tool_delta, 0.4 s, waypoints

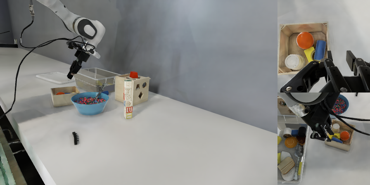R -385 235 948, -47 85 -25, -47 0 88, 32. Camera 356, 2 31 95, 100 -6 0

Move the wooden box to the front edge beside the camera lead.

R474489560502505497501
